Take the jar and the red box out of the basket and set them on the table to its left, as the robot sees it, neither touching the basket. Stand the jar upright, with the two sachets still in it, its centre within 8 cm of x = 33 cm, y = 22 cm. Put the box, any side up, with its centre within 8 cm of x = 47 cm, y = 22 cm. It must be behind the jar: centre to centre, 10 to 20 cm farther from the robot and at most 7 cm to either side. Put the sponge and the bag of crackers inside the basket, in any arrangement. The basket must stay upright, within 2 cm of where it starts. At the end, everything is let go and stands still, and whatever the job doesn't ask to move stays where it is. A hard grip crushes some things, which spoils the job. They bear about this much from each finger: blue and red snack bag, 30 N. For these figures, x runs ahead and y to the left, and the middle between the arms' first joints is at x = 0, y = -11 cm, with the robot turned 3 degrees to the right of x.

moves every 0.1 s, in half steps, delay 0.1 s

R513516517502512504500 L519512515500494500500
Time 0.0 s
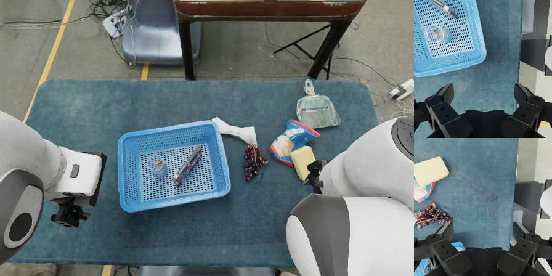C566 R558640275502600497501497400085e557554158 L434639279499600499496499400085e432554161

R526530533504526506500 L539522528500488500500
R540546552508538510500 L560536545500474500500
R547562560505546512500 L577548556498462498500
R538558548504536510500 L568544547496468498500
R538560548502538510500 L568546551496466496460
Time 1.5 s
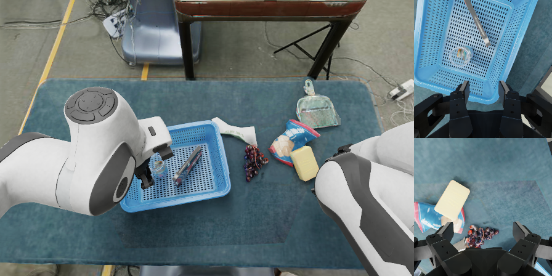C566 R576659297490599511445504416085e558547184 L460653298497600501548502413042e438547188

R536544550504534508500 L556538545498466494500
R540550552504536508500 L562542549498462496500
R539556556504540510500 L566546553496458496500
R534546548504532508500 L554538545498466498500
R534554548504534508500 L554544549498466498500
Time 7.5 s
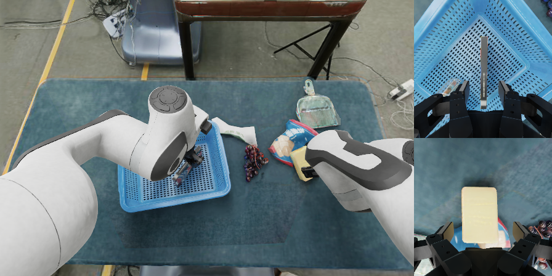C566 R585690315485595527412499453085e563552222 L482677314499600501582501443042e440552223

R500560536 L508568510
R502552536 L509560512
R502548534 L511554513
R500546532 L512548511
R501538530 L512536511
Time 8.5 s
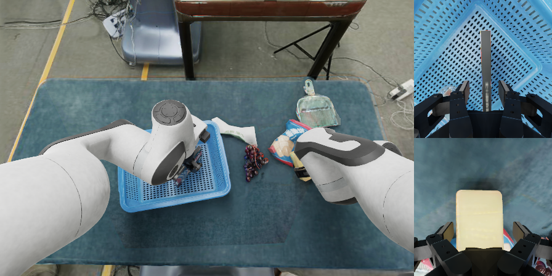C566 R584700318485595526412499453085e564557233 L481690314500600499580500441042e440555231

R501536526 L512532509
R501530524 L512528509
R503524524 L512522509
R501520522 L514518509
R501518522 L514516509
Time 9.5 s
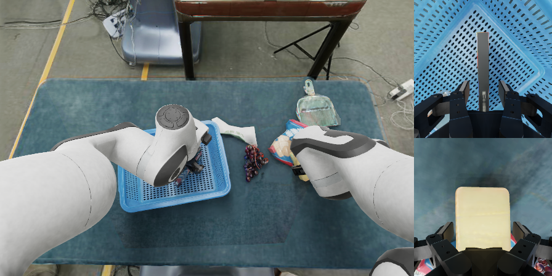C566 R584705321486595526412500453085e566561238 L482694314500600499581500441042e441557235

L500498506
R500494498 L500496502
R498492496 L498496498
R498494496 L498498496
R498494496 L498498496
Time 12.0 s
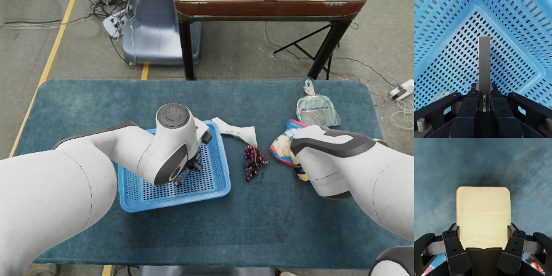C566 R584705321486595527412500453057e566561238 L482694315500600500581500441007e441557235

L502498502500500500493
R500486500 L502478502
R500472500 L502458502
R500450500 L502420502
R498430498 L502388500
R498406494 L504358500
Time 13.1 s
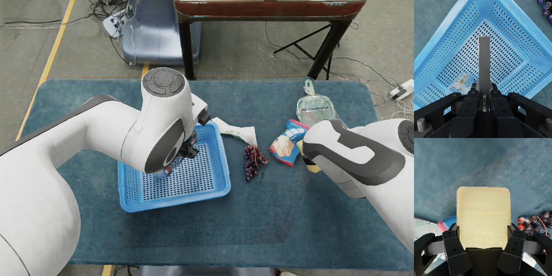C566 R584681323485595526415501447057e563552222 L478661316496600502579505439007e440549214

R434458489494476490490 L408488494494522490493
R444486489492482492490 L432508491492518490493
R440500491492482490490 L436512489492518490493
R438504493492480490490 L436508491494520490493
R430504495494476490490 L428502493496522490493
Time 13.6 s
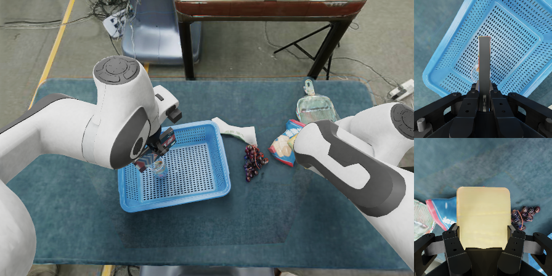C566 R573673322486597522424504435057e561549213 L461657316496600501571503430007e438548208

R442500495494482492490 L440498493498518490493
R440498495494482490490 L436498491498518490493
R440498495494480490490 L432498491498520490493
R432496497494478490490 L424500490498524490493
R444496497496482492490 L440500493500518490493
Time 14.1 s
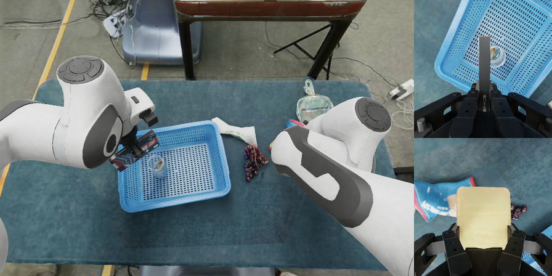C566 R562674321488598518433505426057e559549213 L448657315496600500564503423007e436547206

R442496499496482490490 L436500495500518490493
R440496499496480490490 L434500495500520492493
R432496501495478488490 L424500496500524492493
R444496503496482490490 L438500497500520492493
R440494505496482490490 L432502499500520492493
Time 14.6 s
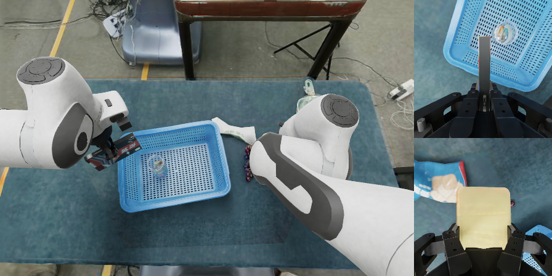C566 R548674320490599514446506416057e556549213 L432657314497600499553501415007e434547204

R440496507494480490490 L428502499500522492493
R432496509495478488490 L418504498500524494493
R445498511496484490490 L434504499502518494493
R439500513496482490490 L432516501502520494493
R437504513494480490490 L430528503502522496493
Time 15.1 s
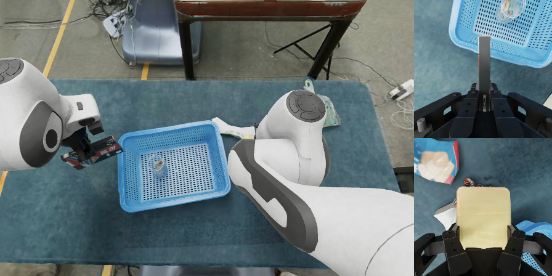C566 R535673318492599511459507409057e554549213 L417657313498600499543500410007e432547204

R429506515495478488490 L422540504502526496493
R443508519494482490490 L438540507500520496493
R437512521494482490490 L447562510500516496493
R435514521495480488490 L457580514500514498493
R427514521495478488490 L459598516500516498493
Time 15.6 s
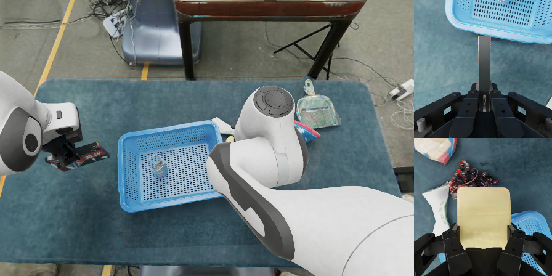C566 R525672317495600508471507405057e552549214 L406660311499600500534500406007e430547206

R441514521496484490490 L469584515500514498493
R433512521496482490490 L475572513500510498493
R427512521495478488490 L481556513500506498493
R425512520495476486490 L485546513
R413512522495474486490 L487544511
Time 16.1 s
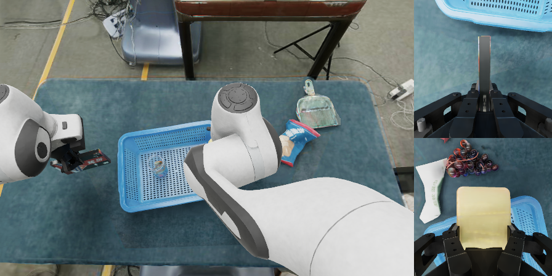C566 R511672317499600505487505401057e549551218 L402674312499600499530499404007e428549214

R407514524495472486490 L485546511
R415516524495476486490 L486546509
R419536526497474486490 L486550509
R423554526497472486490 L486552509
R437558525497476488490 L486548509
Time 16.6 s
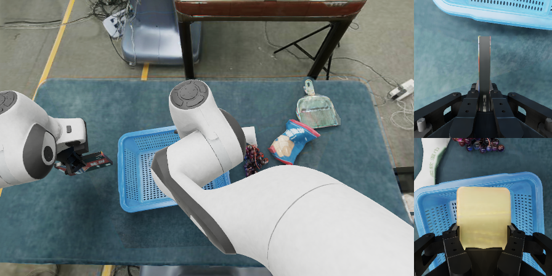C566 R495673316505600503506503400057e544554224 L402679312499600499529499404007e427550218

R453578526496480490490 L486548509
R471592527496484490490 L486550509
R485580527498488492490 L486542509
R491584530500492494490 L486544509
R493588530502496496490 L486546509
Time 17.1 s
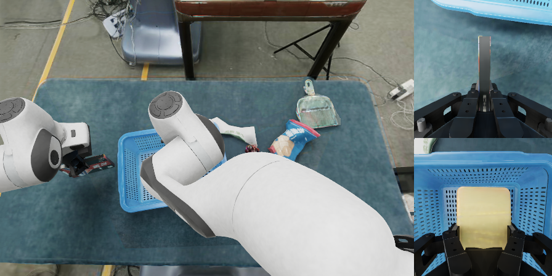C566 R488684316509600501517499401057e539559232 L401684312499600499529499404007e426551221

R493590530 L486546509
R495592530 L486548509
R495586530 L486546507
R495578528504502496490 L486544507
R495568528506502496490 L486540507
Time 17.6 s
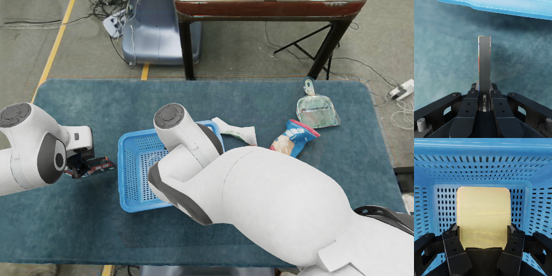C566 R487698317509600499519498402057e537565240 L401690312499600499529499404007e425553225

R495558528506502496490 L486538507
R495548528506502496490 L488532507
R495540526506500496490 L488530507
R497530526506500496490 L488524507
R497524526506502496490 L488520509
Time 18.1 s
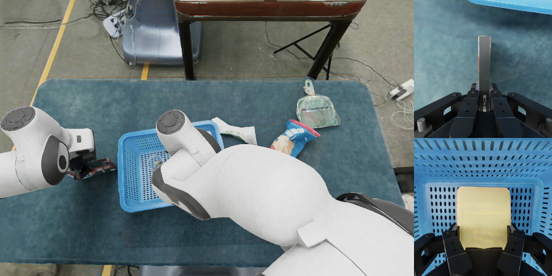C566 R487706317509600499519498402057e535568244 L400693312499600499529499404007e424554228

R497520524506502496522 L488518509502502498539
R497518524506502496522 L488516509502502498539
R497516524506502496522 L488516507502502498539
R499516524506502496516 L488516507502502498526
R497516520 L490516508500502498514
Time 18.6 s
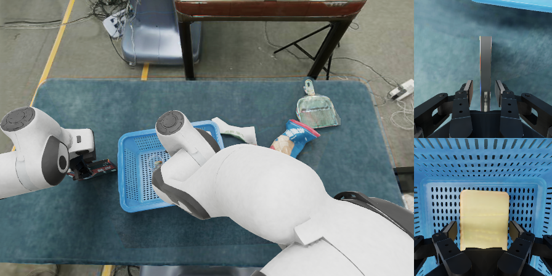C566 R487706318510600501519499402077e534569244 L400694312499600500529500404039e424554228

R497514514 L496514506
R498494508 L500490506
R500474502 L504464508
R502440500 L504424508
R504412496 L506388500
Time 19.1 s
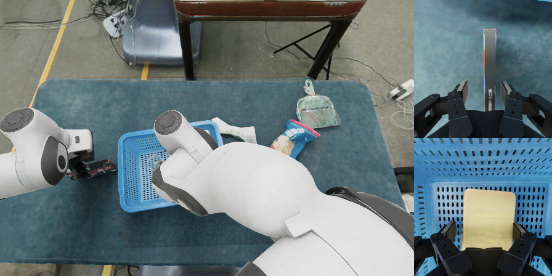C566 R486708321511599502518500402078e533571246 L398695313499600500528500404047e423555230

R507382488 L508366494
R507362482 L509354488
R505364476 L511390482
R505382472494498504500 L511430480
R507406470492496504500 L511468478
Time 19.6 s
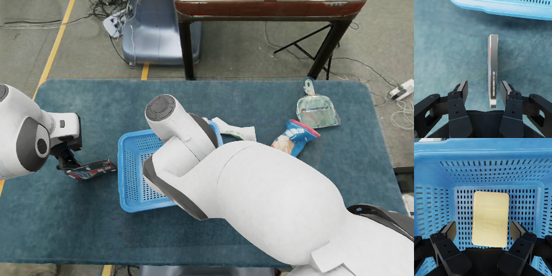C566 R486690324512599505517503402078e535565239 L398676316499600501528501404047e426550219

R509432470492496504500 L511490478
R509448470490498504500 L511496478
R509458470490498504500 L511494480
R507460472490498504500 L509492484
R507460472492498504500 L507490488
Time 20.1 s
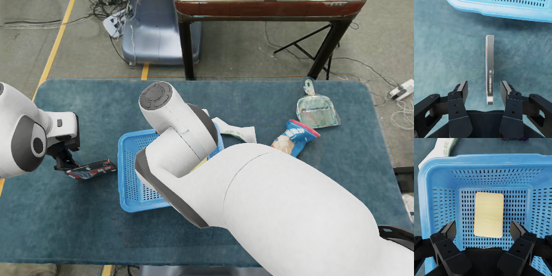C566 R486680323512599505517503402078e537561234 L398674314500600500528500404047e426550217

R505460474492496504500 L506488492
R505460472492496504500 L506490494
R505460472492496504500 L504492496
R507464472492498504500 L502496498
R507470472492498504500
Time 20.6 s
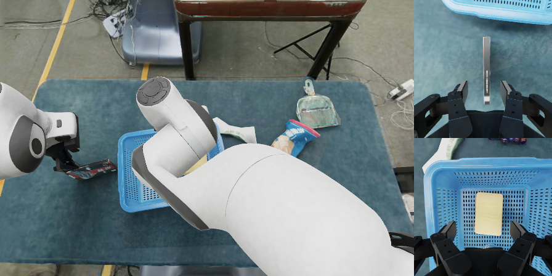C566 R486677323512599505518503402078e538560233 L399673313500600499528499404047e427549215

R507476472492498504500
R507480472492498504500 L498504502
R507482472492498506500 L498504502
R507482476494498504500 L500504504
R509486482 L500504504
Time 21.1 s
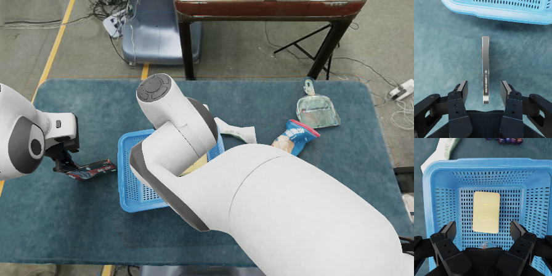C566 R486674322511599503518501402078e539559231 L399672313500600500528500404047e427549215

R507494486 L500504504
R502500490 L500504504
R500504494 L500504504
R498506500 L500504504
R498504504 L500504504
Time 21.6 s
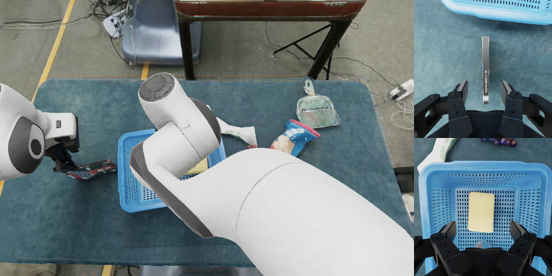C566 R487673320511599502519500402078e540557229 L399672313500600500528500404047e427549215

R498502506 L498504504
R498502506 L498502504
R498502506 L498502504
R498502506 L498500504
R498502506 L498500504
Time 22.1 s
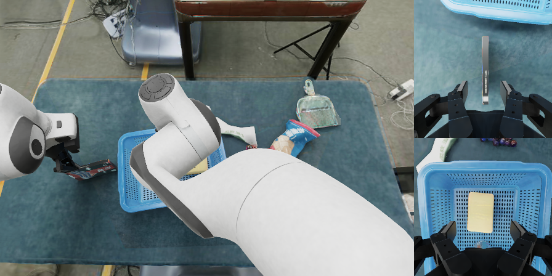C566 R487673319511599502519500402078e540557229 L399673312500600499528499404047e427549215

R498502506 L498498504
R498502504 L498498504
R500502504 L498500504
R500502504
R500502504
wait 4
R524504507502492502507
R551504512506486506507
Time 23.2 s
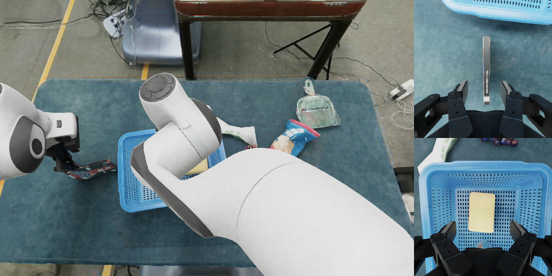C566 R487673320510599502519500402078e540557229 L399673313500600499528499404047e427549216

R579504516508480508507
R602504513510478508500
R608496503510478508500
R606490497512476509500
R603486491512476509500
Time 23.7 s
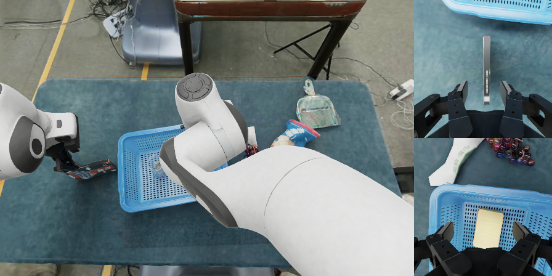C566 R500676327504600508530506405085e545556229 L399673313500600499528499404047e427549216

R601486491512474509500
R599488491512474507500
R598490493512474507500
R596492493512476507500
R596492495512474509500 L520496501
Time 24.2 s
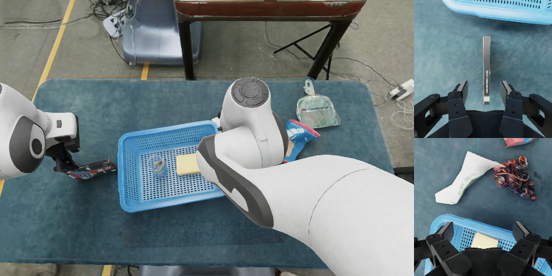C566 R519676330496599515544515411085e550554225 L399673313500600499528499404047e427549216

R596492495512474509500 L538496500
R596492497512474507500 L556494501
R594492496512476507500 L580490500
R592492498512474507500 L596488497
R588492498512474507500 L604484493
